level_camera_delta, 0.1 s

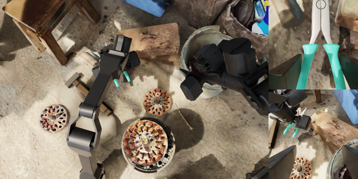R 117 621 271, -57 61 55, 70 1 72, 57. L -144 876 377, -18 92 36, 91 2 41, 43. Camera 980, -7 95 30, 100 8 0

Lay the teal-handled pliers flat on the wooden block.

R500500500500500500501 L499492506501507500457
